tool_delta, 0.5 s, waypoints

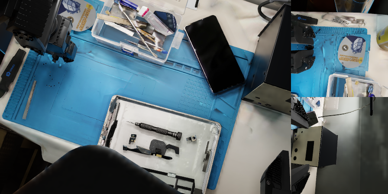R 265 627 32, 16 27 95, 99 -2 -16, 82. L -187 793 243, -9 100 2, 96 10 -26, 13. Camera 838, 0 98 18, 100 0 0

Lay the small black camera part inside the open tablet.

R500500500500500500501 L417679465495503548498
